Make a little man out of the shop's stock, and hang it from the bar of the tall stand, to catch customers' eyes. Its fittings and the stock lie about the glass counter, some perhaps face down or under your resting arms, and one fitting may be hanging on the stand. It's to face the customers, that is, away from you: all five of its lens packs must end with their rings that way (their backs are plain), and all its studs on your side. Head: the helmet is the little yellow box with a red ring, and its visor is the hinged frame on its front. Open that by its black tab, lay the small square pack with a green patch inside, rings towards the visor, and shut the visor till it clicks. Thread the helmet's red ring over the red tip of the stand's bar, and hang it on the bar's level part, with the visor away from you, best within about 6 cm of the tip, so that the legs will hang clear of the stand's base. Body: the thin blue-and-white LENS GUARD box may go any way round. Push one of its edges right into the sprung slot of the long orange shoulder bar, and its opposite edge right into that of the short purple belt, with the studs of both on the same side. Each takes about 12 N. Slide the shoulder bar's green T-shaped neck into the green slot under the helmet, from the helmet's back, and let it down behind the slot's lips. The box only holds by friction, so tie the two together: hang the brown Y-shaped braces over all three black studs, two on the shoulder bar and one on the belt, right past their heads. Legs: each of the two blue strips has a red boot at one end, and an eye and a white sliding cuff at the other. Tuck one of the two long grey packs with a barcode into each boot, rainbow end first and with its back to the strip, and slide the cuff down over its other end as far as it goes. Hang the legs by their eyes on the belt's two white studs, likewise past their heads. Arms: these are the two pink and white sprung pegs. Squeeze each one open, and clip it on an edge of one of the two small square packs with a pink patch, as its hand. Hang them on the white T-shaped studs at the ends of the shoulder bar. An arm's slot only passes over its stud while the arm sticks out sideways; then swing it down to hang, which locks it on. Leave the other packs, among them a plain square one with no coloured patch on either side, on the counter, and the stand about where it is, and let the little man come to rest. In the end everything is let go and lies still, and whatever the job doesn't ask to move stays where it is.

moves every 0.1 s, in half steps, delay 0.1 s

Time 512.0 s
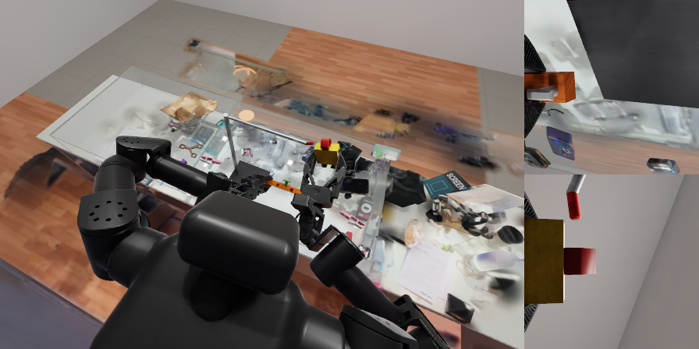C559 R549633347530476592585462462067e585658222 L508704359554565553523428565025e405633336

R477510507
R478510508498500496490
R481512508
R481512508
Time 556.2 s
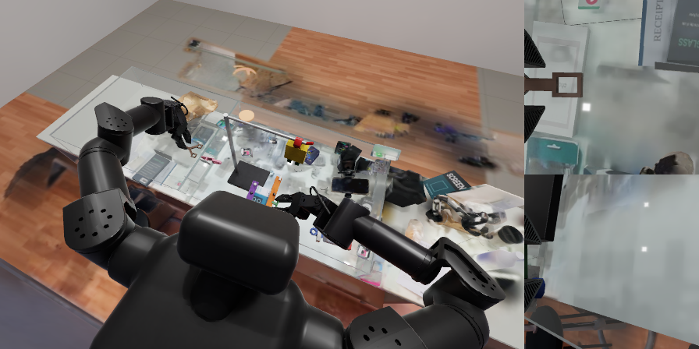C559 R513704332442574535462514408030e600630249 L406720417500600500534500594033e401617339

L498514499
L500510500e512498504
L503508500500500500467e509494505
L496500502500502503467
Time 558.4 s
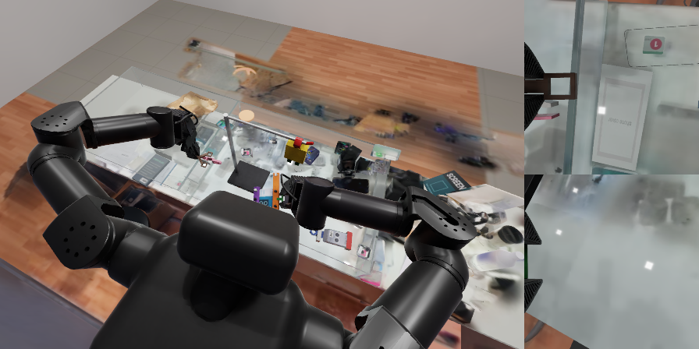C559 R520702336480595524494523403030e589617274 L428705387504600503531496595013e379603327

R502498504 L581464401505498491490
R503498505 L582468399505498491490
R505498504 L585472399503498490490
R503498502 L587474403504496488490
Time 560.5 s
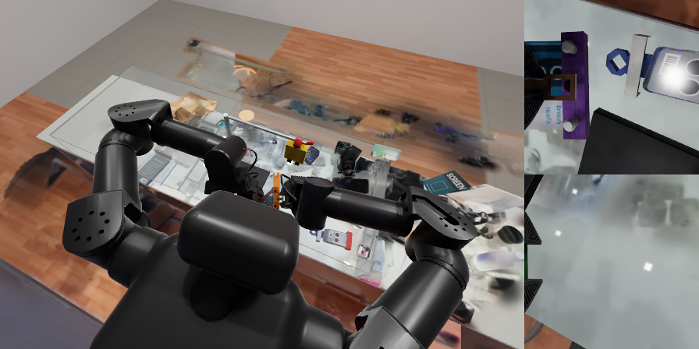C559 R520702337481595524494524403030e589616274 L499697337529593523505475597013e415611345

L503510500
L500510503
L502508501497498500490
L500508503
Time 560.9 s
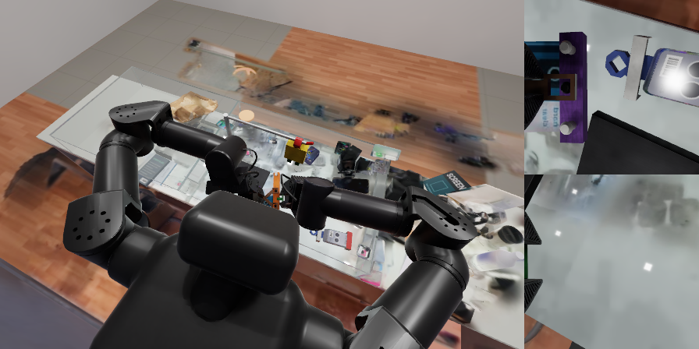C559 R520702337481595524494524403030e589616274 L499699337530593521505476597013e415612345

L502506501
L503508500
L504510501
L502510501
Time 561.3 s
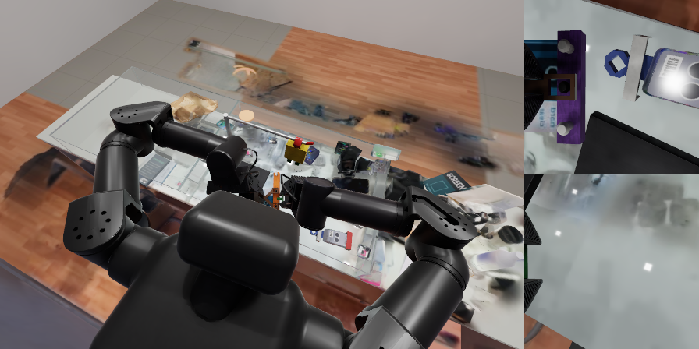C559 R520702337481595524494524403030e589616274 L499700337530593521504477597013e415613345

L502510501
L502508501
L503508500
L504508501
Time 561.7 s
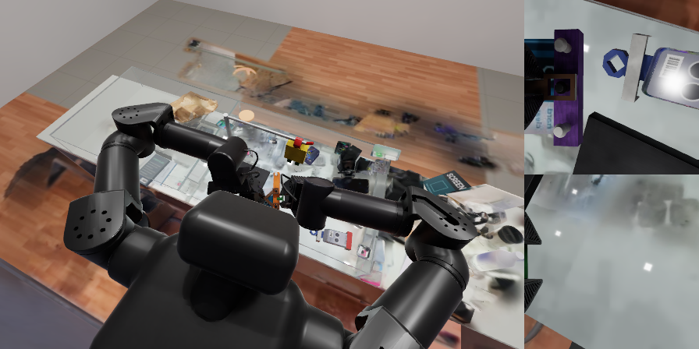C559 R520702337481595524494524403030e589616274 L500702338530593521504477597013e415613345

L503510502
L502508501
L500506500
hold
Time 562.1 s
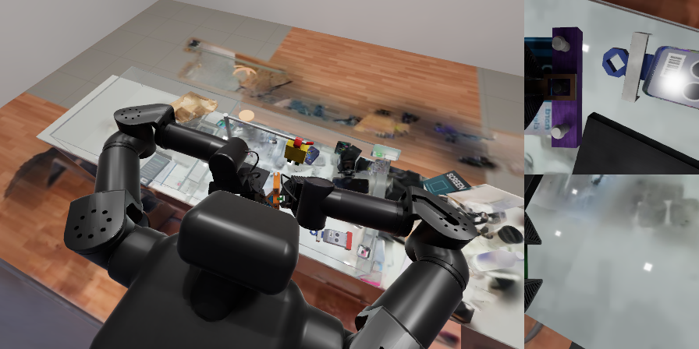C559 R520702337481595524494524403030e589616274 L500703338530593521504477597013e416614345

hold
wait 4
L500498500500500500514
L500498500500500500508
L500498500500500500506
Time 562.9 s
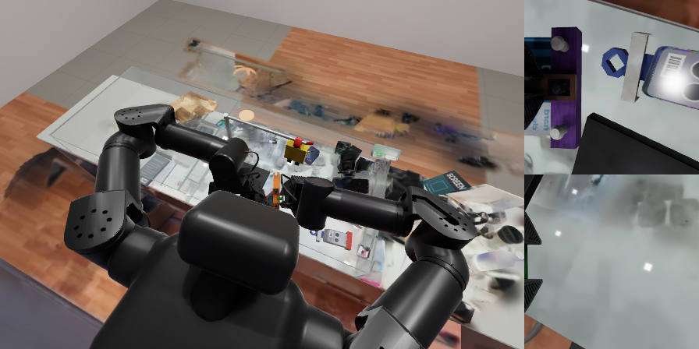C559 R520702337481595524494524403030e589616274 L500703338530593521504477597019e416614345

L498498499
L495484496
L492472494
L485454496498490496500
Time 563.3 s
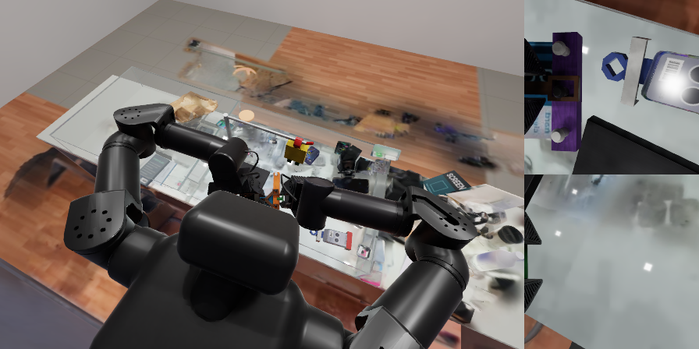C559 R520702337481595524494524403030e589616274 L499701336529593520505478597019e414613344

L478442493493478492500
L477448500487456484524
L478458505479438478524
L477466513471432479518
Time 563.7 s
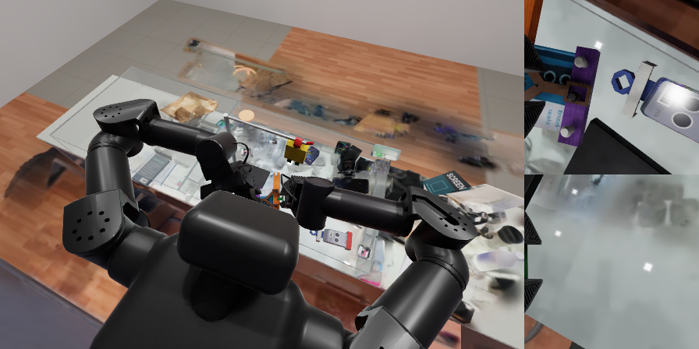C559 R520702337481595524494524403030e589616275 L496691335533592519474489596037e404611341

L484468518468432480507
R475492493513482493490 L494468531467432481500e442514467
R450484489528466484490 L497470533464434484500e454514471
R441476474531456481490 L499474537459436488500
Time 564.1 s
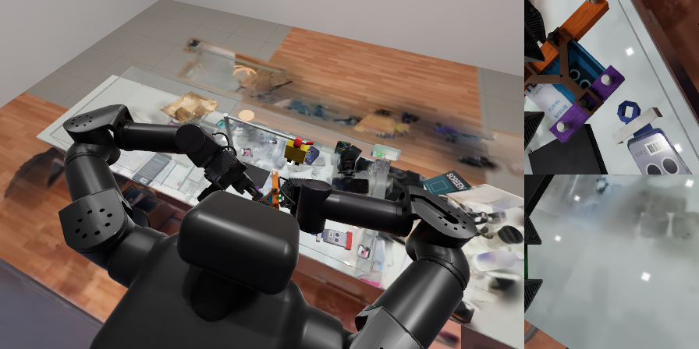C559 R516700337483593533506534406030e588614276 L496683339538591513432519571043e392612335

R450468473531456481490 L499474537457438489500
R475480483517476488490 L493472538459436493500
R490496490504492495490e490472513 L485472529457436496500
Re494478508 L481478521457440499500
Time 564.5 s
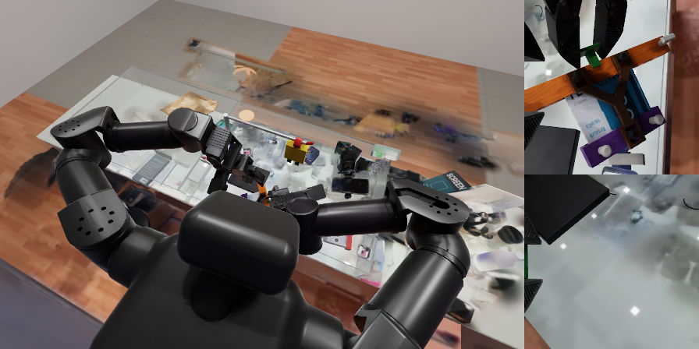C559 R510697333483589542526545414030e586609280 L495677344541591500411540523043e386612332

L479482517460444502500
L494510508476466501500
L509536502493488499500e507526501
L509530495e509524502
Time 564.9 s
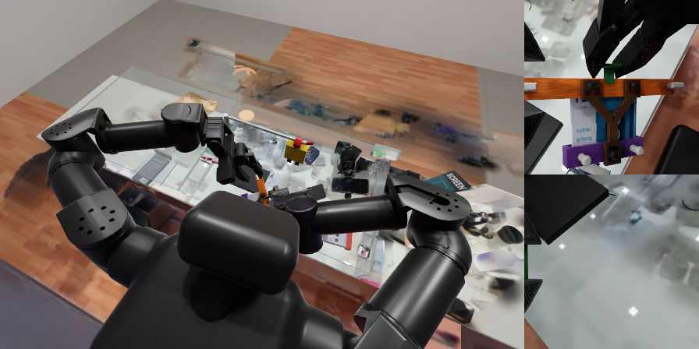C559 R510697334484589542527545415030e585607281 L494678347541591495409541492043e384612330

L503512492
hold
hold
hold
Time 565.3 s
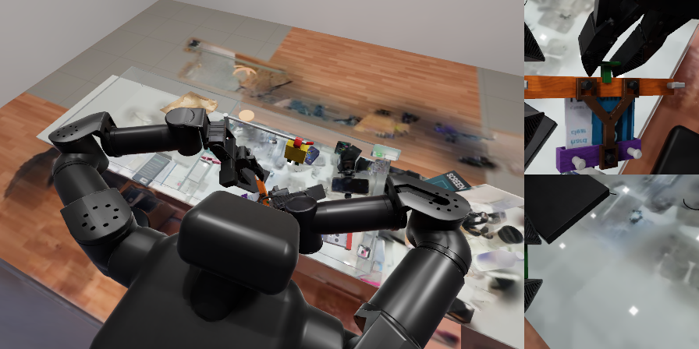C559 R510697333484589542527545415030e585607281 L495680346541591494409541491043e385615330

L507516501
L513532500497500498500
L517542495
L517544495
L513534493
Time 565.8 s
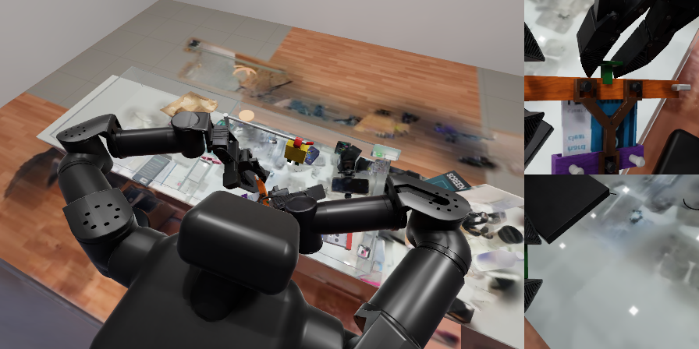C559 R510697333484589542527545415030e585607281 L498687346543590493410542491043e387617331

L509524495
L504512498499500502460
L502506497499500502460
L500504497500500500467
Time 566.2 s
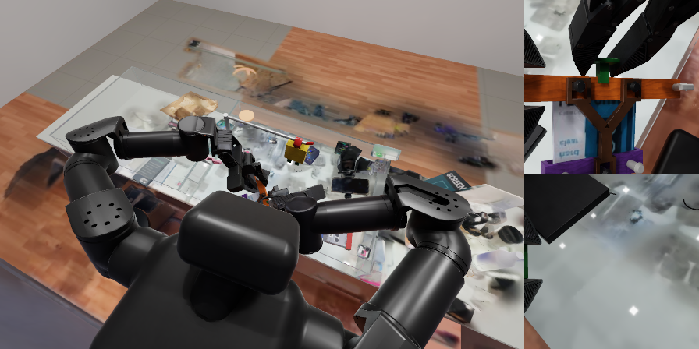C559 R510697333484589542527545415030e585607281 L499690346542591493409541491024e389619332

L501502498500500500477
L501500498500500500477
L501500498500500500477
R500498500500500500516
R500498500500500500516
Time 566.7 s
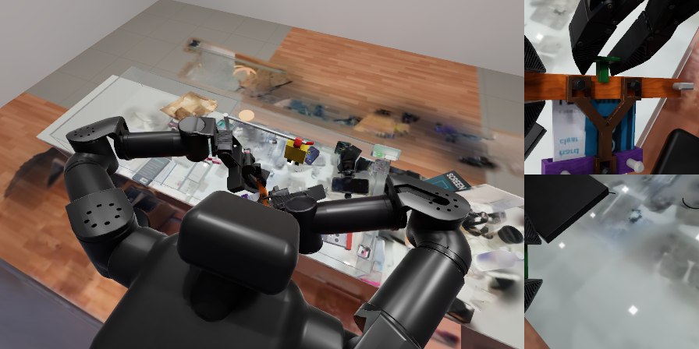C559 R510697333484589542527545415031e585607281 L499690346542590493409541490024e389619332

R500498500500500500514
R501500498500500500506
R504492495
R506484492
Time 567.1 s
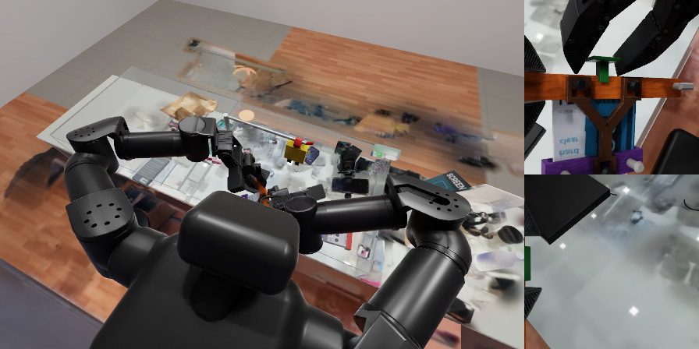C559 R509696333483589542527545415045e585606280 L499690346542591493409541490024e389619332

R511466483
R513450474
R541468471494508498539e523464477
R569494465489516494539e526470470
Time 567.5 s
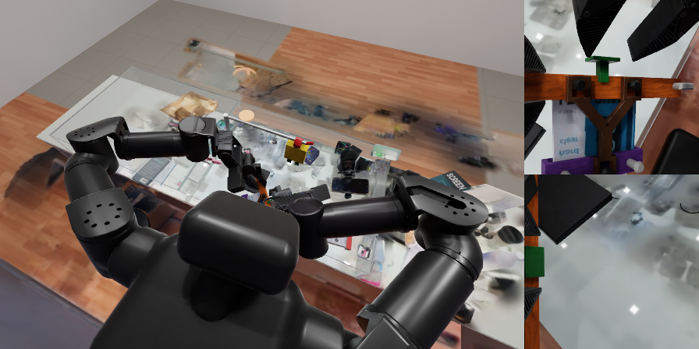C559 R513689328484590540526543413054e589602277 L499690346542591493409541490024e388619331

R596516466486524489530 L506480502508490481490
R608532458480526489512 L510460503514482460490
R614540453480528489500 L500448503519474451490
R617540455480530489500 L502444504521470445490
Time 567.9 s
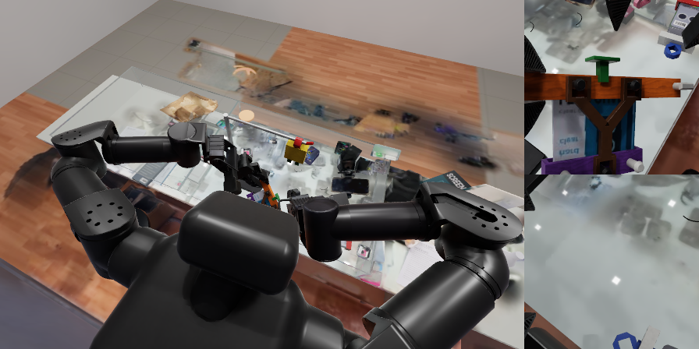C559 R533694320497595531512531406084e594599270 L503682347564576508425565486024e380617325

R615542451477530490500e523478465 L501444496520472442490
R616540454479530488500e518474468 L498450496519472444490
R619534462480528487500 L499452494519470444490
R617538452479528488500 L503454492519470444490
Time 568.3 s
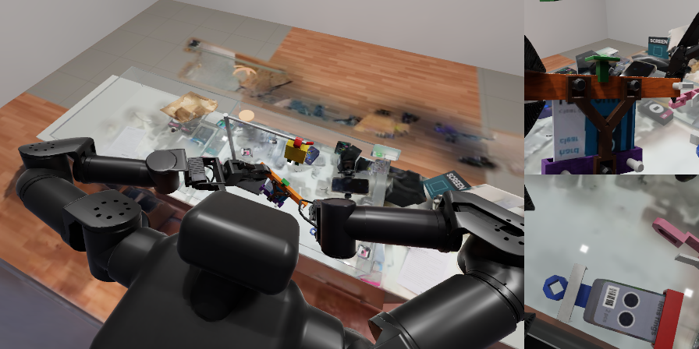C559 R556702311509598515495516401084e599596263 L506666350586536536466593490024e371616315

R619538454480530487500 L509462489515476448490
R615540451479530488500 L515466491513480452490
R599534459482524491500 L516486505507488472490
R585528463485520490500e503492492 L516510515498498493490
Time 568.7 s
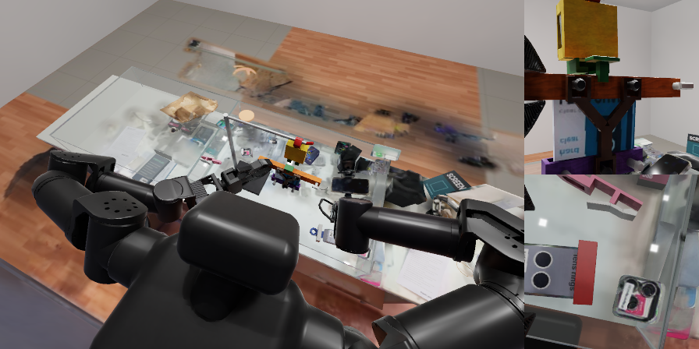C559 R578709302518598499477503403084e601596258 L508658350586503551498600497024e373624316

R547516479492512494500e499492502 L509504517
R518504494 L503494510e499506494
L500496503e498506493
R502502497 L497504500
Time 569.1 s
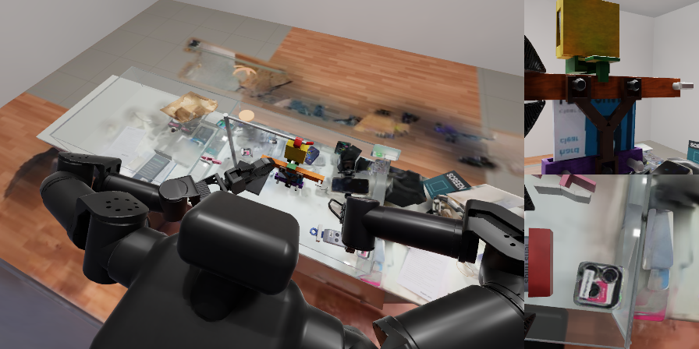C559 R583711300520598495472501404084e602595258 L509658352586502551499600497024e375626316

R502502497 L498504503
R502502497 L499500504
R504502495
R502502494
R502502497
R502502497
R502502497
R501502496
R501502496
R501500496
hold
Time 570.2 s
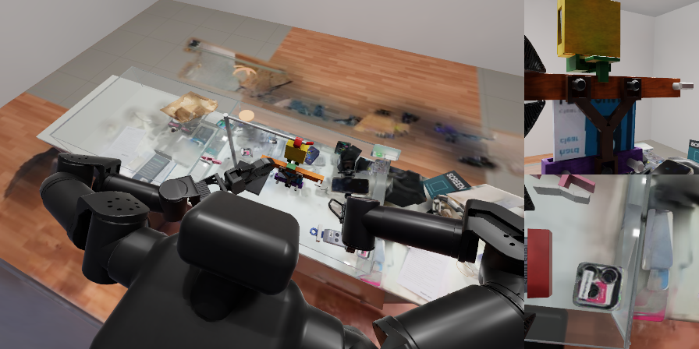C559 R583711300520598495472501404084e602595258 L509658352586503551499600497024e375627316

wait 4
R502516497 L500500503
R505530497 L502498507
R508542496 L504496508502502501490
R508546496 L504494508
R507540495 L504496514
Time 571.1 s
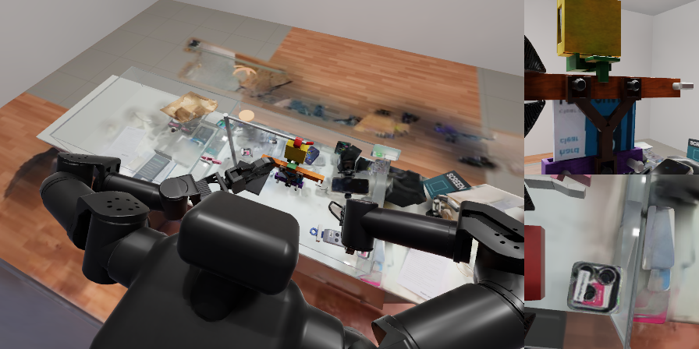C559 R585718299520598495471501404084e602598259 L510658353586503550498600497024e375626317

R504530495 L506498518
R503518500 L511498519
R503510500 L511498519
R502504501499500502460 L512496520
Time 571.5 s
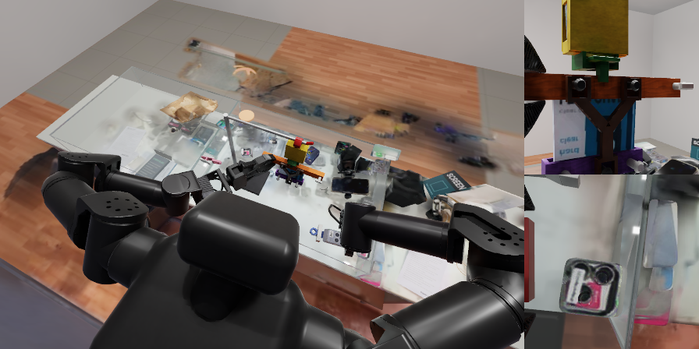C559 R586722299520598494471500404084e601601259 L511659357586503550498600497024e376627318

R500504500499500502460 L512496520
R502502501500500500460 L512496517
R500500503501500498460 L510498516
R500500503501500498460 L508496509
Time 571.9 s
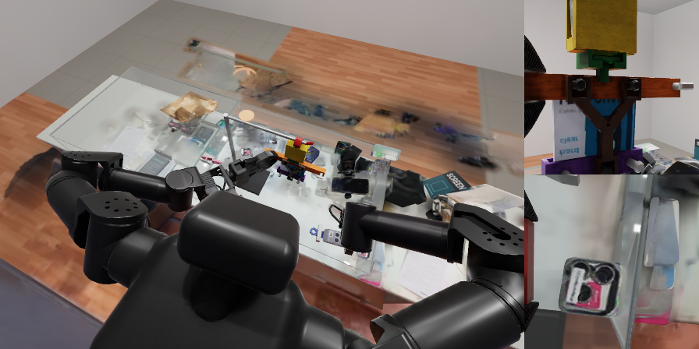C559 R586722299520598494471500404068e601601259 L512659361586503550498600497024e377627319

R499502502500498500460 L505496504
L503496500
hold
hold
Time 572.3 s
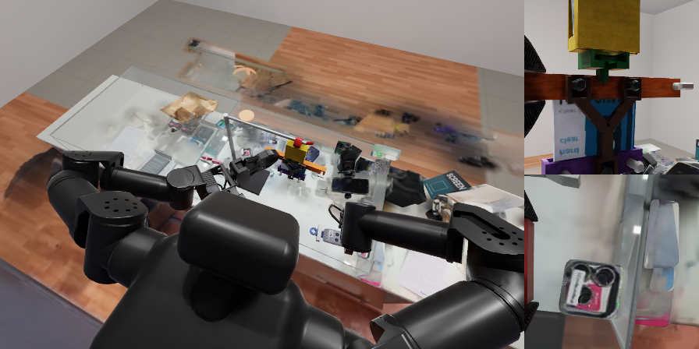C559 R585722299520598494472500404068e601601260 L513659361586503550498600498024e378628319

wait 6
R501494498 L500504500502502497490
R501486498 L502510501507502495490
R500472503 L499514502504500498516
R502462504 L498510499499500502516
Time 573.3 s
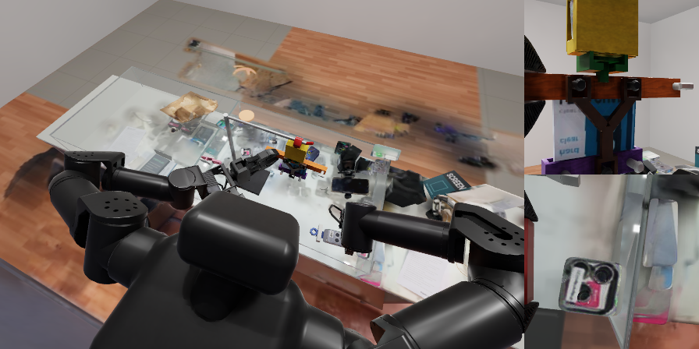C559 R585720298520598493472499404068e601599259 L513659361587499550501600500025e378628319

R502466504 L498504499499500502513
R500476503 L498506499499500502505
R499488502 L497506500
R500494500 L497506500
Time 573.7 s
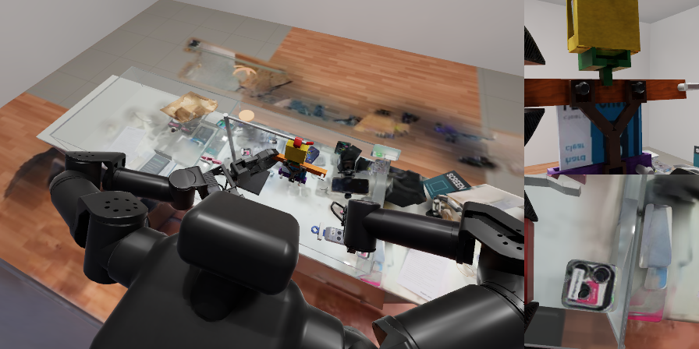C559 R586715299520598494472500404068e602596258 L513659361587499549501600500038e378628319

L497506500
L497506500
L497506500
L497504500
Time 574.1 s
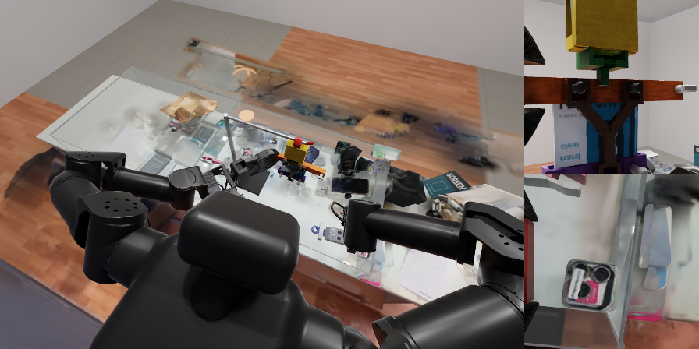C559 R586715299520598494472500404068e602597258 L513659361587500549500600500038e378628319

L497504500
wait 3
R472496519503506505490 L491502495
R444492535506510512490 L482502491
R416490558512508520490 L462500477
R401488567514510524490 L448500469
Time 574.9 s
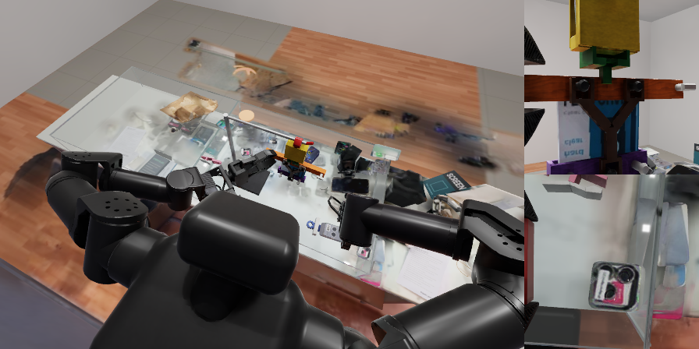C559 R576713304511599497466501406068e601599259 L509659359587500549500600500038e376627317

R396486570514502534490 L461508462519500505512
R396486573516494541490 L481512457538500510512
R414482560514484550490 L504524444552502515509
R422478550511474557490 L516528441562502521500
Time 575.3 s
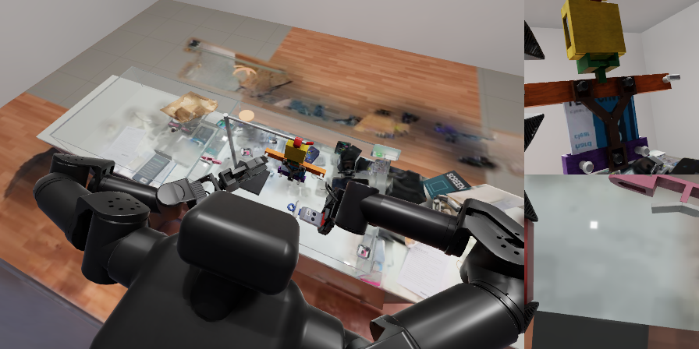C559 R553710319480598506472500404068e602602258 L504659351587492548494596528049e373627314

R448478533505470558490 L513532439564504523500
R460478522502466555490 L504532437565506521500
R472478513501466554490 L497530439567506522500
R473476509499464556490 L496528438567508525500e497516485
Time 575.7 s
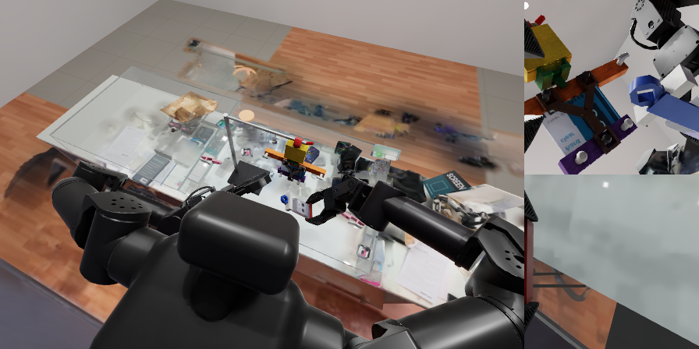C559 R541702324440580498499496400068e603608254 L506663338591484538482567572049e376634314

R478484505498472544490 L499522440567510525500e493504487
R482492506497480533490 L501518444567510525500
R488496503499488517490 L515510448565512524500
R498506503 L526502454562512521500
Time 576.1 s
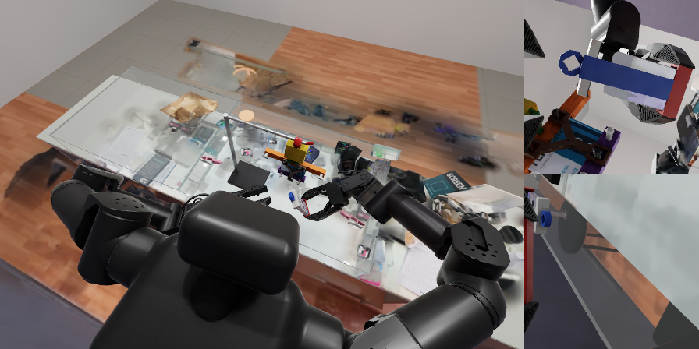C559 R538699324423563485516497401068e600617259 L507668324597487522481521596049e376635313

L538490481538506510500
L549484503514502501500
L534486502
L513486500
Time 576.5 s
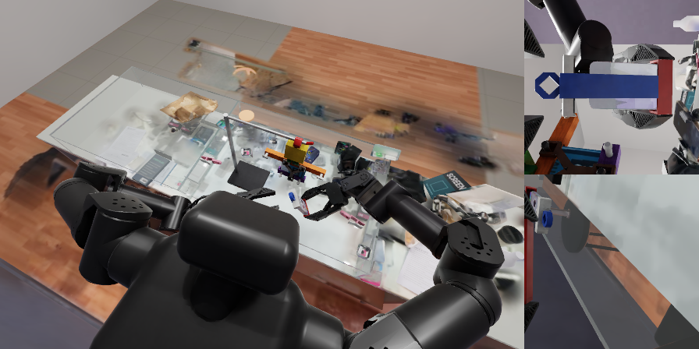C559 R538699324423563485516497401068e599618260 L514667322598489517484503599049e378635315

L503494500
L503494500
L503496500
L503496500
L503496500
L503496500
L503496500
L502496501
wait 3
L520496503
L541492507
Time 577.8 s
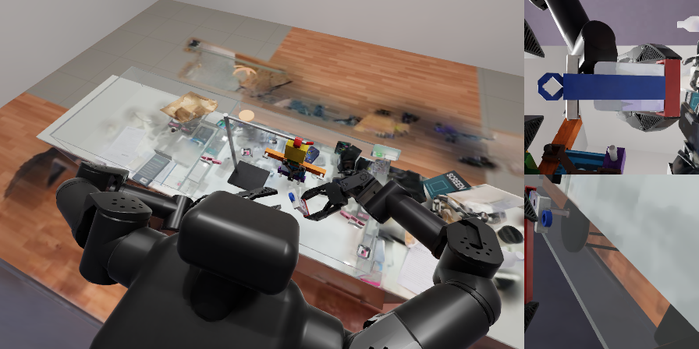C559 R538699324423563485517497401068e599618260 L516666322598489517484503599049e380637316

L555490508
L558490508
L542508505
L526526503
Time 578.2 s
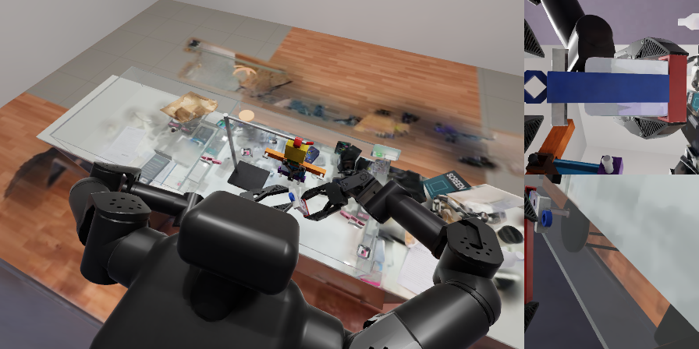C559 R538699324423563485517497401068e599618260 L526666323598488516484503599049e386641318

L519536502
L518538499
L514532498
L511528496
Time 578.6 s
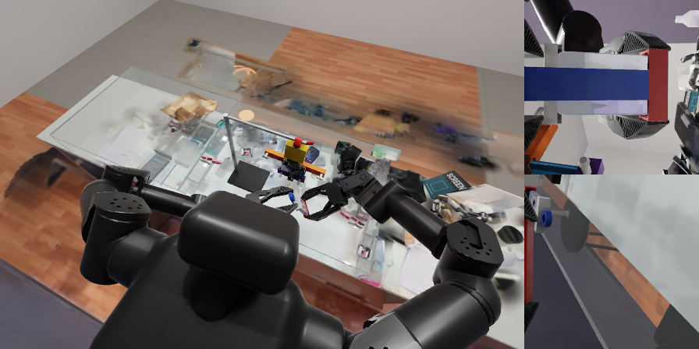C559 R538699324424563485517497401068e599618260 L530672324598487517483503599050e390646319

L508522496
L507526498
R494496501 L497516498
R493494502 L487504494
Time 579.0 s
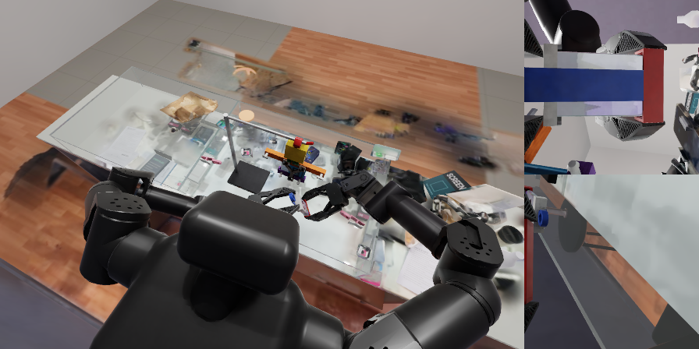C559 R539700324424563485516496401068e599618260 L531672324598486516484503599050e391647318

R493494502 L475490496
R496496502 L470478496e465478490
L471474498e467480490
L474480497
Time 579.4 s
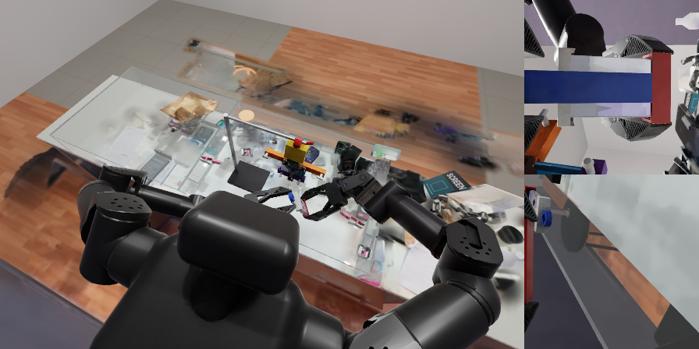C559 R537699324423563485517497401068e599618260 L526668323598487516484503599050e387644318

L486492499500500500460
L496500499500500500460
L498504499500500500460
L500504500500500500472
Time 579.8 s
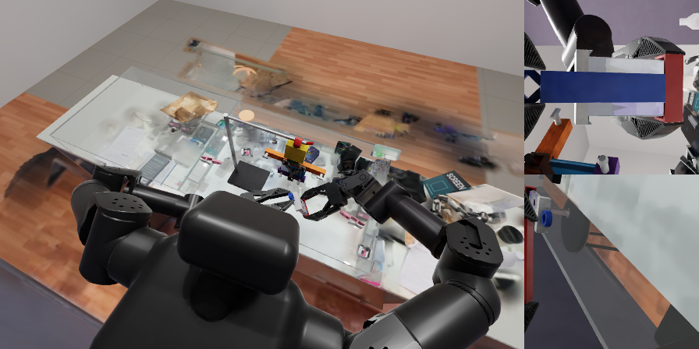C559 R537699324423563485517497401068e599618260 L525667323598487516484503599028e385642317

L500504500500500500472
L500504500499500502472
L498504499
L498504499
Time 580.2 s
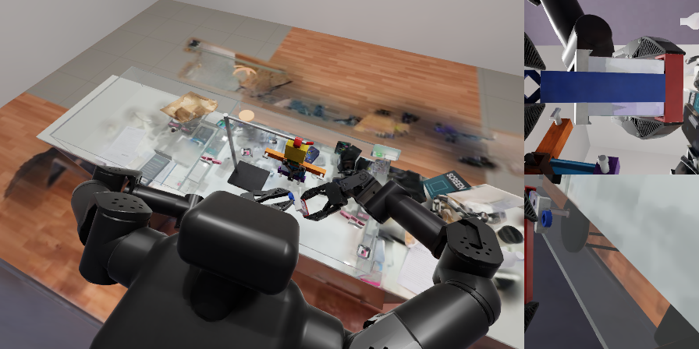C559 R537699324424563485517497401068e599618260 L525667323598487516484503599028e385642317

L498504499
L498504499
L498504499
L498504499
L500504500
L500504500
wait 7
R502498501500500500516
R503498500500500500516
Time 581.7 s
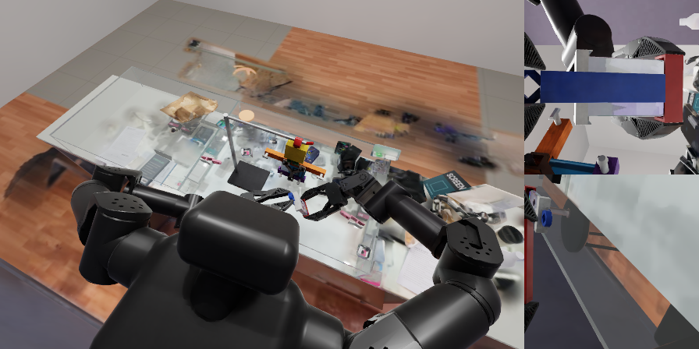C559 R537699324423563485517497401069e599618260 L525667323598487516484503599028e385642317

R503498500500500500514
R503500500498502499506 L500490500
R509494502 L500490500
R516488502 L500492500
